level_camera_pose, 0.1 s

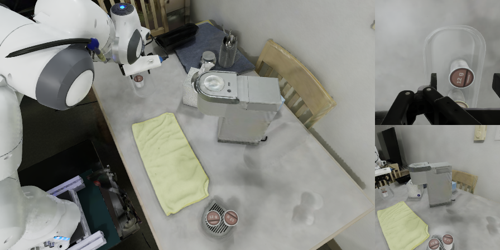R -205 772 722, -2 99 15, -93 3 -36, 74. Camera 888, 0 86 52, 100 0 0
R449693430498599515407503464074

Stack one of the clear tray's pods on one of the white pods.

R446694442492598516412501452074
